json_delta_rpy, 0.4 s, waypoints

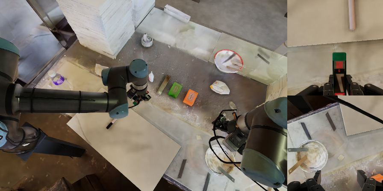R 475 -377 272, 0 0 -100, 35 94 0, 72. L 530 42 78, 1 0 -100, 21 98 0, 27. Camera 226 -151 907, 36 20 -91, 49 -87 0

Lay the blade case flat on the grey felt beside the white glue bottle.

{"right": {"position": {"x": 0.1, "y": 0.0, "z": 0.1}}, "left": {"position": {"x": 152.0, "y": 97.8, "z": 1.9}, "rotation": {"roll": 0.3, "pitch": 0.6, "yaw": 10.0}, "grip": 0.00}}
